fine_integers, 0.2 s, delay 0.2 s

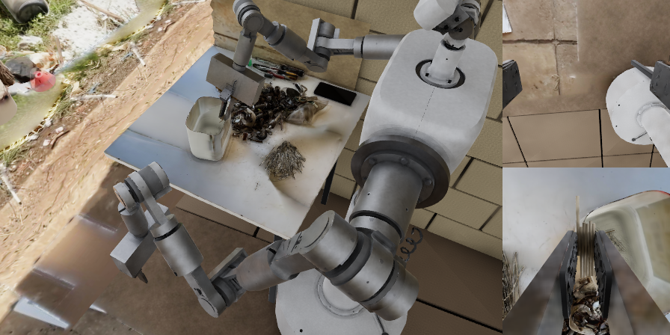R 541 -58 214, 18 24 -95, 98 -5 18, 11. L 473 423 104, 0 -2 -100, 0 -100 2, 94. Camera 16 721 1096, 30 -55 -78, -88 -48 0
54068,-5801,21397,-21900,-21335,-4741,1136,47274,42289,10376,31226,-12,-67,9385

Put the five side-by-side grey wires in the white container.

54493,-5938,21708,-22212,-20878,-4778,650,47272,42289,10376,31236,1,-61,9385
